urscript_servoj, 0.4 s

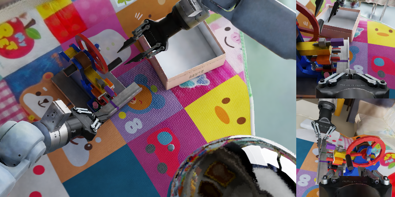R joints -5 45 -29 76 30 9 -65, 528 -55 173, 2 87 -50, 94 15 30, 35. L joints -10 -28 66 -112 -58 25 17, 419 42 101, 22 -67 -70, -95 -32 1, 3. Camera 33 93 1113, 35 -15 -92, -40 -92 0
servoj([-0.0952, 0.7860, -0.4985, 1.3222, 0.5227, 0.1536, -1.1416]) # right
rq_move(168) # right
servoj([-0.1772, -0.4974, 1.1481, -1.9538, -1.0085, 0.4283, 0.3030]) # left
rq_move(248) # left

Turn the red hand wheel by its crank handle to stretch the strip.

servoj([-0.1016, 0.7995, -0.5043, 1.3246, 0.5125, 0.1460, -1.1198]) # right
rq_move(167) # right
rq_move(255) # left
